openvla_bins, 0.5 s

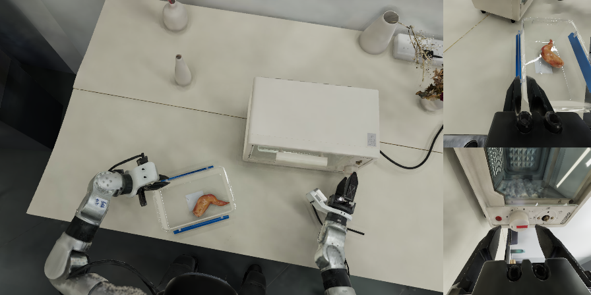R 336 84 866, 38 -88 28, 1 -30 -95, 54. L -148 90 878, 74 1 67, 28 91 -32, 7. Camera 928, 0 -29 -96

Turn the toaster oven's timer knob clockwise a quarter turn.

128 124 129 128 128 128 169 128 128 128 128 128 128 0
